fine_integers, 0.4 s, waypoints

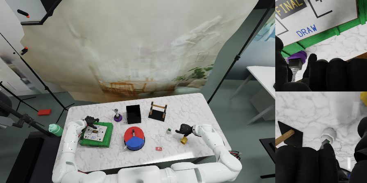R 372 -425 97, -6 14 -99, -65 -75 -6, 61, tips -13 -101 206, -10 -178 205, -9 -122 125, 3 -126 100, 12 -120 79. L 515 377 137, -18 -33 -93, 98 -8 -16, 62, tips -40 102 222, -32 175 205, -22 124 120, -8 125 110, 5 126 101. Camera -46 -7 1296, 62 -4 -78, -10 -99 -3
37178,-42485,9718,-28388,10542,1637,6146,-1343,-10076,20628,-1038,-17764,20512,-937,-12169,12531,277,-12610,10023,1170,-12047,7914,51540,37657,13744,21555,20529,-5477,6211,-4010,10177,22161,-3203,17489,20528,-2213,12439,12019,-801,12542,11041,461,12596,10147

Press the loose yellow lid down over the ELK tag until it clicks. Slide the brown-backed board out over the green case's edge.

33700,-45608,8512,-27825,11265,3721,6479,-1325,-10091,20625,-1025,-17745,20510,-937,-12169,12531,277,-12610,10023,1170,-12047,7914,51600,37561,13802,21559,20519,-5452,6458,-3963,10218,22161,-3165,17448,20520,-2214,12440,12017,-801,12542,11041,461,12596,10147
